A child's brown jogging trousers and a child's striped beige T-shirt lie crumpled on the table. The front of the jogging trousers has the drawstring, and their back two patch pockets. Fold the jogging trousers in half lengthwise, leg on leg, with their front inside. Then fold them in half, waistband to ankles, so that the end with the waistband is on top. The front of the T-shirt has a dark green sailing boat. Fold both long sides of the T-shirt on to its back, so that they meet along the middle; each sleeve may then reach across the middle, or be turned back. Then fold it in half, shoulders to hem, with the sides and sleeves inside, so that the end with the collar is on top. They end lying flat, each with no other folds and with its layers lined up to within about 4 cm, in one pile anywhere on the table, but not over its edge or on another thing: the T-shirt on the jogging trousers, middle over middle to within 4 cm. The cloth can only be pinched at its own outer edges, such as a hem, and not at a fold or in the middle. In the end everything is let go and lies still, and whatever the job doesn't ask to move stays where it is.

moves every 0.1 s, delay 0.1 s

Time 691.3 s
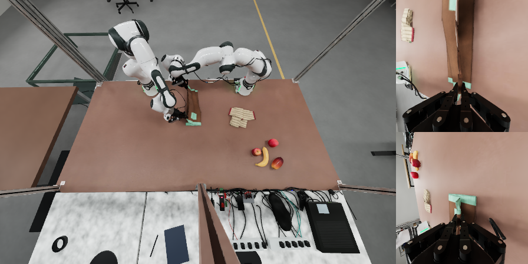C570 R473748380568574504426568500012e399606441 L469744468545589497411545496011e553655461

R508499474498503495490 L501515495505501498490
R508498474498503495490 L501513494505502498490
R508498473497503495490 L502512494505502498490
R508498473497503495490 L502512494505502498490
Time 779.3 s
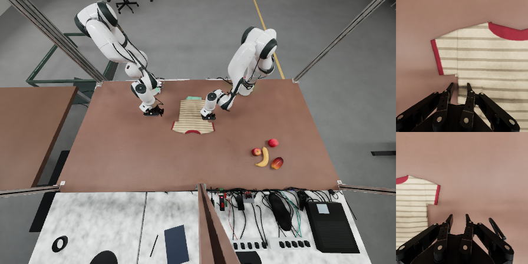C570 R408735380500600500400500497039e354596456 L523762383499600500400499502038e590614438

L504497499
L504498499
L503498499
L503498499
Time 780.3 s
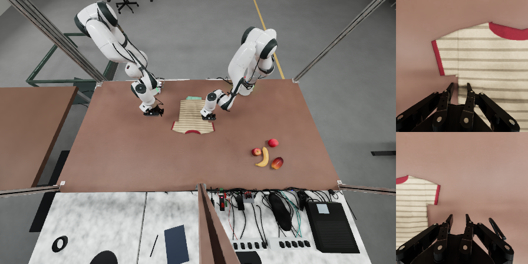C570 R408735380500600500400500497039e354596456 L524761382500600500400500503038e590614438

L501498500
hold
hold
hold
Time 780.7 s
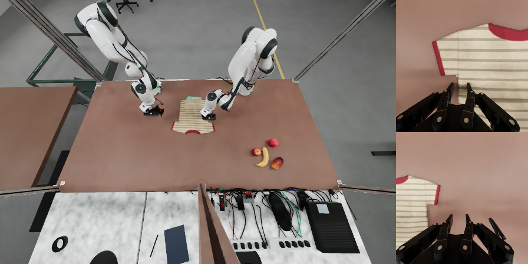C570 R408735380500600500400500497039e354596456 L524761382500600500400500503038e590613438

hold
hold
L501501501500500500462
L501501501500500500462
L501501501500500500463
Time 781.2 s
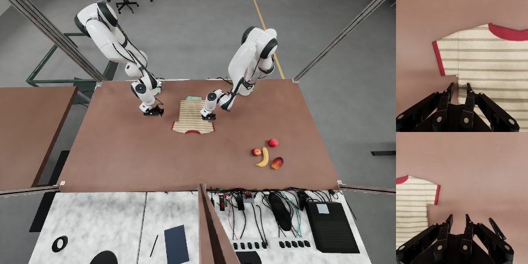C570 R408735380500600500400500497039e354596456 L524761382500600500400500503029e590613438

L501501501500500500480
L501501501500500500489
L501500501500500500489
L500500501500500500489
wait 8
L500498501
L499496500
L499491500
L498486500
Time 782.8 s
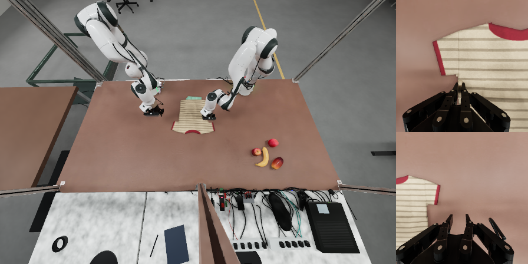C570 R408735380500600500400500497039e354596456 L524760382500600500400500503011e591613439

L497479501501499499490
L495474501501499498490
L491468501500500496490
L486465500500500494490
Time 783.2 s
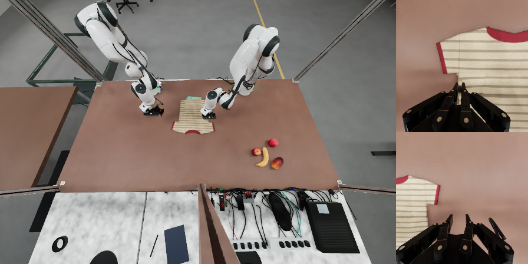C570 R408735380500600500400500497039e354596456 L524755382501600500400501503011e593611440

L479464499500500492490
L474466498499500490490
L469472496499500488490
L465477496499500486490
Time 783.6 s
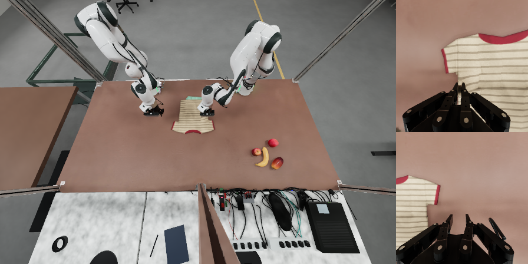C570 R408735380500600500400500497039e354596456 L521744384510600500401510503011e594609443

L460487495499500484490
L456498493499500483490
L453511491499500482490
L453520491500501483490
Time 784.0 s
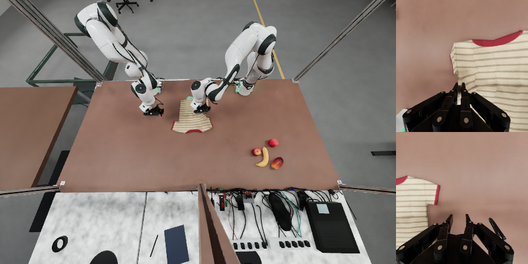C570 R408735380500600500400500497039e354596456 L514734385525597499403525502011e587613444

L460523491500501487490
L465525491500501490490
L470523492500501491490
L474519494500501492490
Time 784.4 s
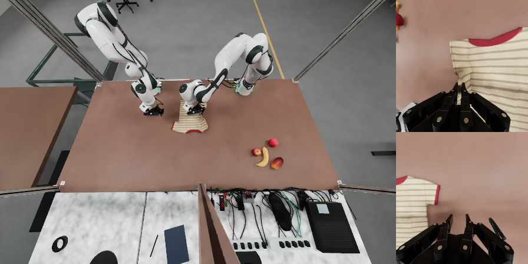C570 R408735380500600500400500497039e354596456 L506738384538593499407538502011e576624441

L477516495500501494490
L479516497500501496490
L481517498500501496490
L482517498500501496490
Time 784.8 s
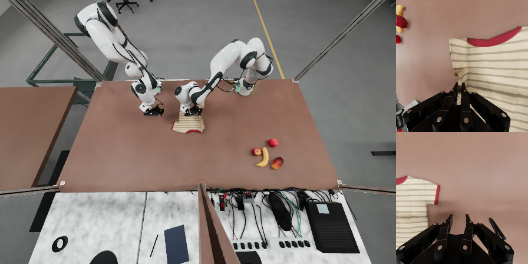C570 R408735380500600500400500497039e354596456 L503740383543590499410543502011e570632440

L483517499500501496490
L484518499500502496490
L485518499500502497490
L486516500
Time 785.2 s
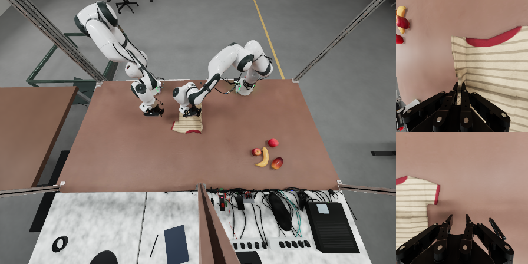C570 R408735380500600500400500497039e354596456 L501741383546589499411546501011e568637439

L488514500
L490512500
L491511500
L491511501
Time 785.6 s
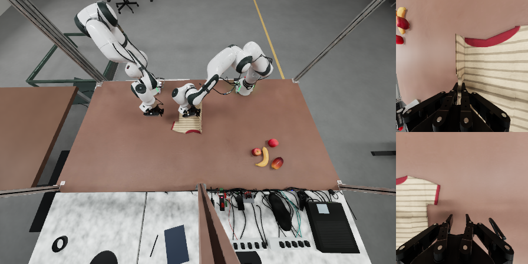C570 R408735380500600500400500497038e354596456 L500742383546589499411546501011e566639439

L491511501
L491508500
L493504499
L495500499
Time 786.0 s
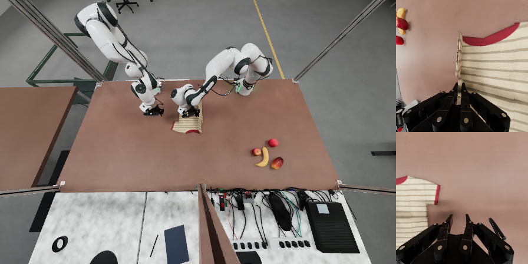C570 R408735380500600500400500497038e354596456 L499745383548588498412548502011e564643439

L498497499
L500496500
L501497502
L501499503
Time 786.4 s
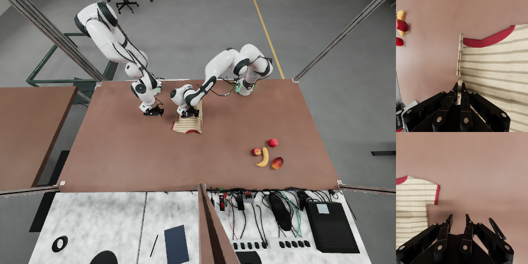C570 R408735380500600500400500497038e354596456 L498745382548588497412548503011e564644439

L501500504
L501500504
L502500504
L502500503
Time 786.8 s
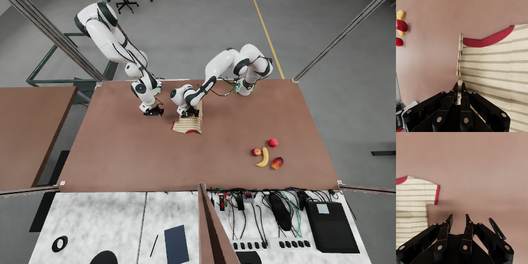C570 R408735380500600500400500497038e354596456 L498745382547588498412547503011e564644439

L502499502
L502499501
L502499501
L502499501
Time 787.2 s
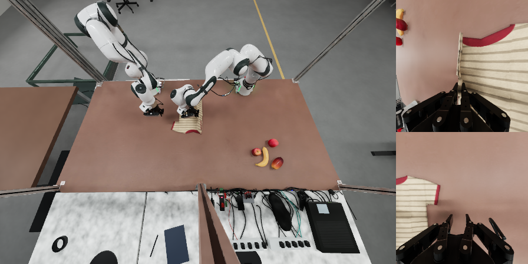C570 R408735380500600500400500497038e354596456 L498745382547588499412547503011e564644439

L502499502
L502499502
L501499502
hold
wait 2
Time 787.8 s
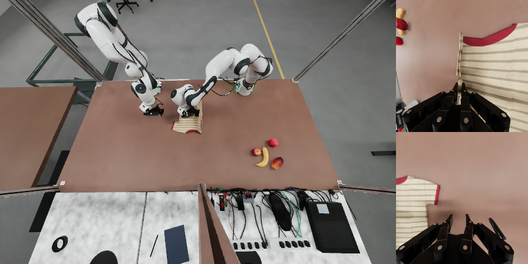C570 R408735380500600500400500497038e354596456 L498745383547588499412547503011e564643439

L499501500
L498501500
L498501500
L498501499
L499501499
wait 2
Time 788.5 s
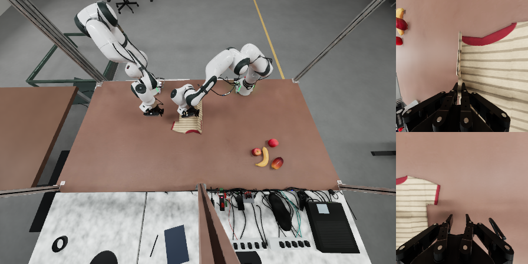C570 R408735380500600500400500497038e354596456 L498745383547588499412547503011e564643439

hold
hold
hold
L500500499500500500527
L500500499500500500527
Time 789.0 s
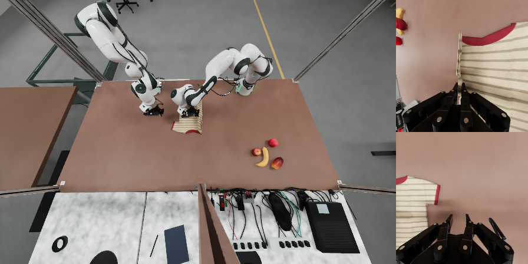C570 R408735380500600500400500497038e354596456 L498745383547588499412547503011e564643439

L500500499500500500527
L500500499500500500516
hold
hold
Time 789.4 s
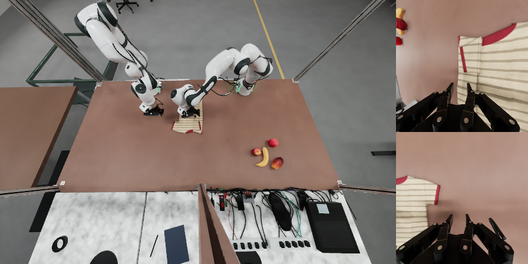C570 R408735380500600500400500497038e354596456 L498745383547588499412547503038e564643439

hold
hold
hold
hold
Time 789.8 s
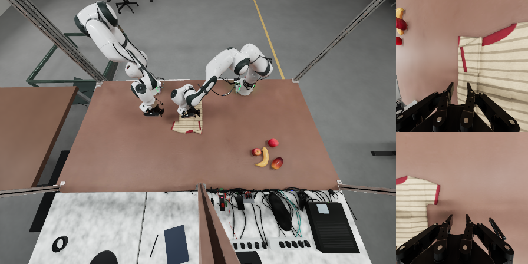C570 R408735380500600500400500497038e354596456 L498745383547588499412547503038e564643439

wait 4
L498498500
L497496500
R503500500 L495491500
R505501500 L493486500
R512501501 L495480500
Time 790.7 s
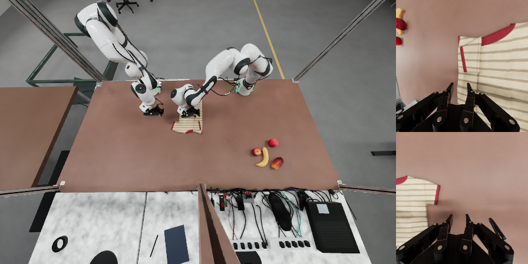C570 R408735380500600500400500497038e354596456 L498744383546589499411546503038e564643439

R518502501 L499476500501501501500
R527503500500501501500 L506474500502503502500
R532504499 L513472501502504503500
R539505497499502502500 L524474502503505504500
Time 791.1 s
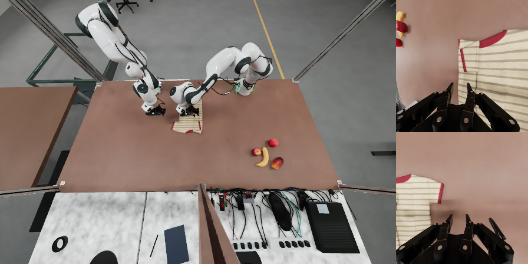C570 R413736381501600501400501497038e357596455 L496739382544590498410544505038e566640439

R544506496499503502500 L533477503504506506500
R546508496499503503500 L543480503505507507500
R547509496499503503500 L551483505505508508500
R547510495498502503500 L555484506505508509500
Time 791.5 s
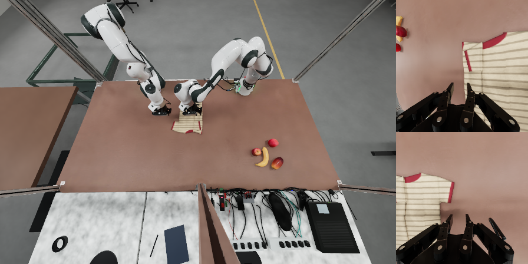C570 R426737382502600502400502499038e367596453 L502732380538592498408538512038e573628440

R547510495498501503500 L557485508505508510500
R545512495498501503500 L557485509504509510500
R543514495 L555485510504509510500
R537518494 L553485510504509510500
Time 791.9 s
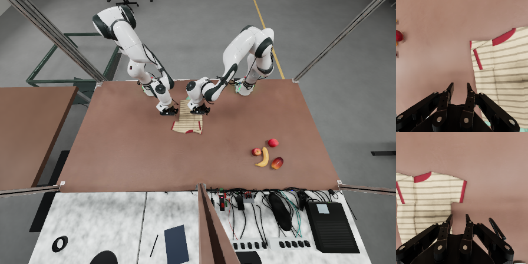C570 R440740383501600501400501501038e383597453 L517728379530595498407529521038e587613443

R533522494 L551485509504509511500
R525525494 L550485508503509511500
R520526494 L550484506503509511500
R513525493 L550484506503509510500
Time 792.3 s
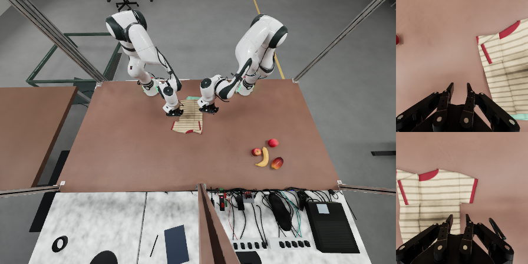C570 R450746384500600500400500501038e397601454 L532724380520598499407520531038e602603448

R508523493 L549483505502509509500
R504518493 L548483503502508508500
R502512494 L547483503501508507500
R503506494 L546482502501509507500
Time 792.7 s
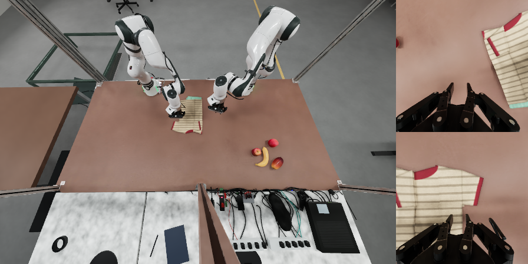C570 R452753384498600500400498500038e406605454 L547721380513599500409512540038e614597455

R504501495 L545482502501509506500
R504499496 L545482502501509506500
R504498497 L545482501501509505500
R503499497 L544482501501509505500
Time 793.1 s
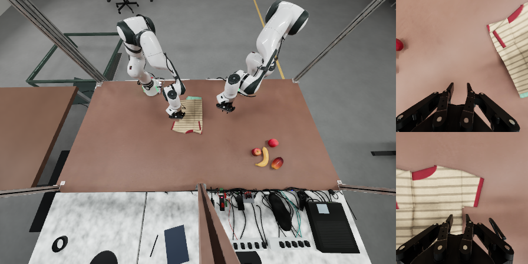C570 R451754383498600499400498501038e407606454 L561717380509600500413508549038e624595462

R503499497 L544481500501509505500
R503499497 L545481500501509505500
R502499498 L546480501500509505500
L545480501500509504500
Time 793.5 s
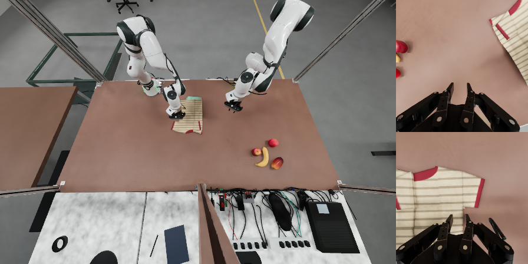C570 R452754382499600500400499501038e407606453 L574713379505600500418504557038e633594468

L542481502500508503500
L534484502500506502500
L529485501500506501500
L526487500500505500500
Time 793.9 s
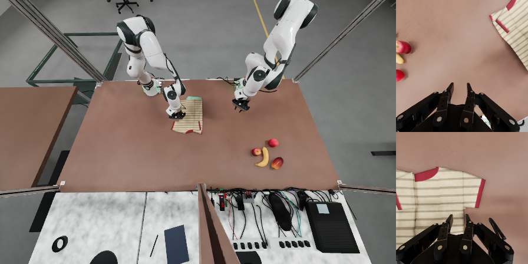C570 R452754382499600500400499501038e407606453 L585710379501600501422501563038e640594474

L524488499499505500500
L521489499499504499500
L520489499499503499500
L519489499499503499500
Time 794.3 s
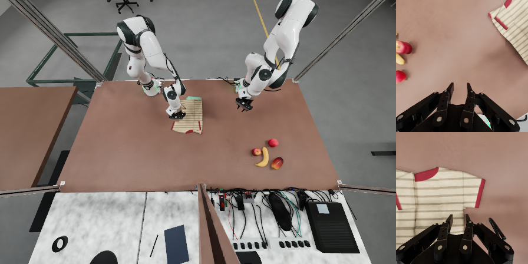C570 R452754382499600500400499501038e407606453 L589708379499600501425499566038e643594477

L518489498499503499500
L519490498499503499500
L516490498499503498500
L516491498499502498500
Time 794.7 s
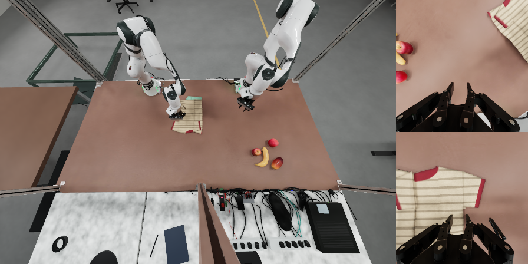C570 R452754382499600500400499501038e407606453 L592707379499600501426498568038e644595479

L515490498499502498500
L514491498
L513491498
L512492498
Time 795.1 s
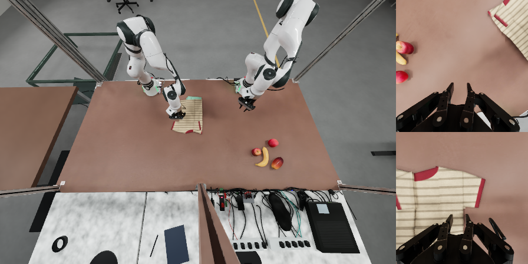C570 R452754382499600500400499500038e407606453 L593707379499600501427498568038e645595479

L511492498
L510492498
L508492498
L504494499
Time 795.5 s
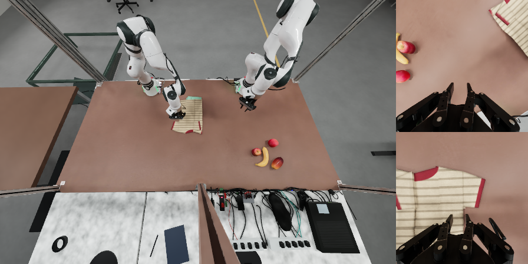C570 R452754382499600500400499501038e407606453 L595706379500600501427499569038e645595480

L502496499
hold
hold
L498501499
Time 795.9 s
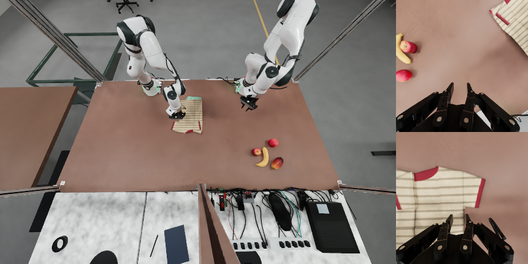C570 R452754382499600500400499501038e407606453 L597705379500600500428500569038e647595481

L498501499
L498501499
L498501499
L498501499
L498501499
L499501499
hold
L500501499
L500501498
L500501498
L500501498
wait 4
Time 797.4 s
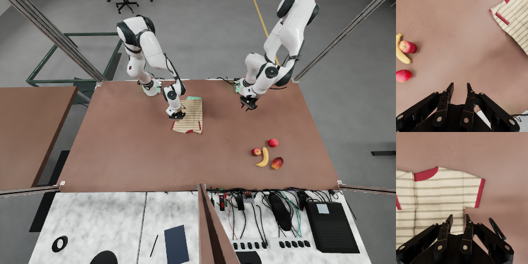C570 R452754382499600500400499501038e407606453 L596705379500600500428500569038e646595481

hold
hold
hold
hold
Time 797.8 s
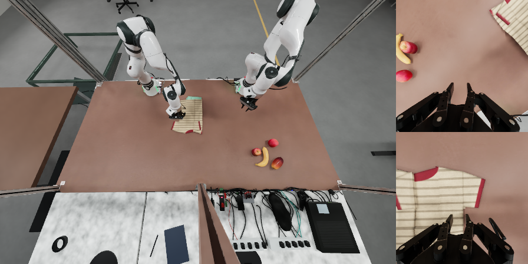C570 R452754382499600500400499501038e407606453 L596705379501600500428500569038e646595480

hold
R499502501
R499503501
R498506501
R497508501
R498508501
R498509501
R498510501
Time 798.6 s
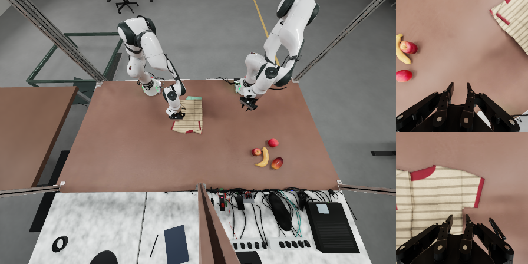C570 R451756383498600501400498501038e408607453 L596705379501600500428500569038e646595480

R499509501
R499510500
R499510499
R499511498
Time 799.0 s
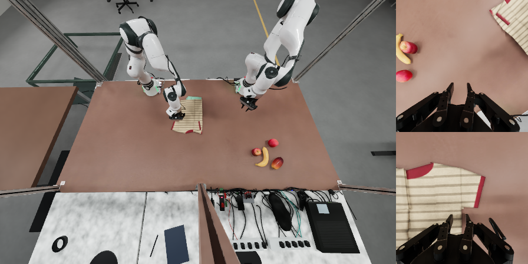C570 R451758383498600501400498501038e410608453 L596705379501600500428500569038e646595480

R499511498
R499510497
R500510497
R501508497
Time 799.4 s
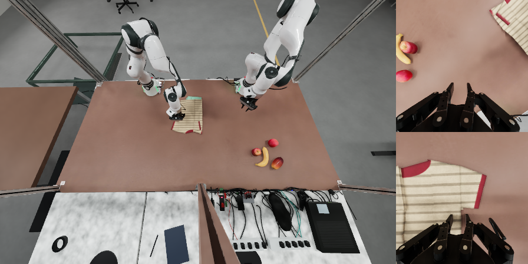C570 R451761384498600501400498501038e412609452 L596705379501600500428500569038e646595480

R501506497
R501504497
R501504497
R501504497
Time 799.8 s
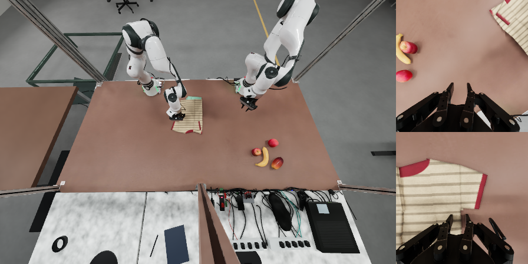C570 R451762384498600501400498501038e412610452 L596705379501600500428500569038e646595480

R501504497
R500503497
R500500500
R500500500
